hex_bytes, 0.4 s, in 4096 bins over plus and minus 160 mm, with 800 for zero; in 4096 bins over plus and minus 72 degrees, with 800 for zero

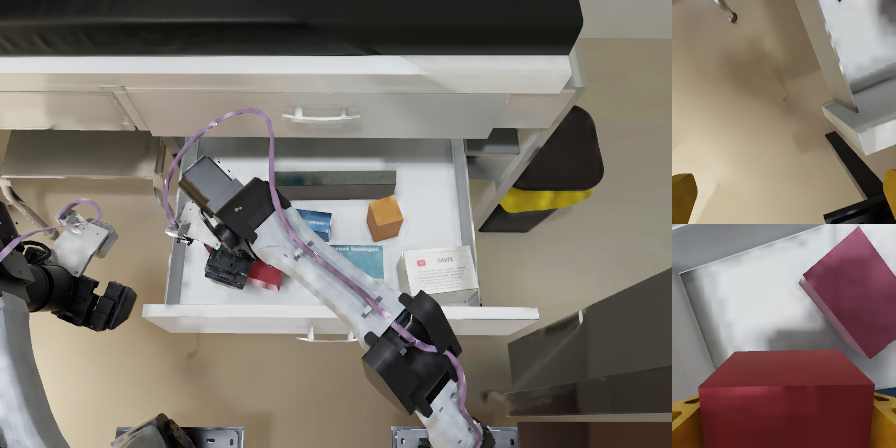R -158 781 255, -28 95 9, 27 -1 96, 67. L -346 721 180, 10 96 24, 93 0 -37, 94. Camera 920, 1 93 36, 100 -1 0

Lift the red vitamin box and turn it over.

7BE9535327839B2AB0BA699B9B37C56C18BA70D000
